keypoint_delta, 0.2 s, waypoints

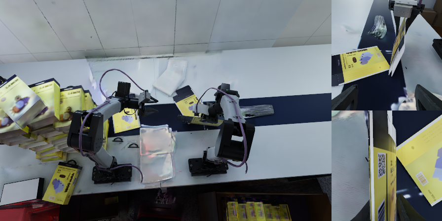R 193 846 387, -37 93 4, 12 1 99, 18. L -58 786 431, 96 28 1, 3 -10 -99, 59. Camera 968, -1 89 46, 100 1 0

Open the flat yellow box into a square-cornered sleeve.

R500499501502501502501501493 L502486506500499496504485505
